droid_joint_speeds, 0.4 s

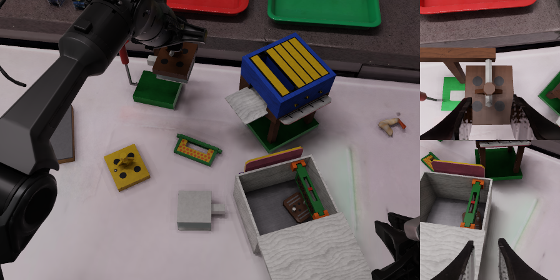R joints -9 45 -26 51 42 -69, 225 -210 194, 68 42 -60, 53 -85 0, 19. L joints -18 114 -111 6 54 -13, 507 144 235, 59 -8 -80, -13 -99 0, 33. Camera 2 15 752, 51 6 -86, 11 -99 0

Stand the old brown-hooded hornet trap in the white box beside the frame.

[0.00, 0.00, 0.00, 0.00, 0.00, 0.00, 0.80, 0.01, 0.09, 0.00, 0.00, -0.09, 0.00, 0.66]
